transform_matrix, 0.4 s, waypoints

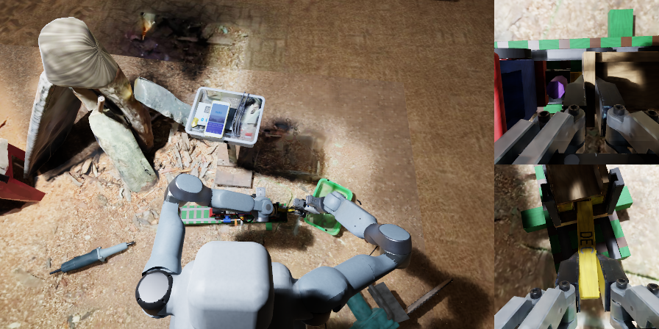R 396 -239 114, 7 57 -82, 99 -16 -3, 15. L 405 -80 122, 24 0 -97, 3 -100 0, 8. Camera 25 -30 1568, 40 1 -92, 3 -100 0
right matrix: 0.143 0.987 0.068 0.396 0.809 -0.156 0.567 -0.239 0.570 -0.026 -0.821 0.114; gripper: 0.015
left matrix: 0.970 0.031 0.240 0.405 0.031 -1.000 0.005 -0.080 0.240 0.003 -0.971 0.122; gripper: 0.008

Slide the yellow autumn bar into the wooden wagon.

right matrix: 0.146 0.987 0.065 0.394 0.811 -0.157 0.564 -0.240 0.567 -0.030 -0.823 0.104; gripper: 0.012
left matrix: 0.971 0.034 0.238 0.405 0.033 -0.999 0.009 -0.080 0.238 -0.001 -0.971 0.122; gripper: 0.000
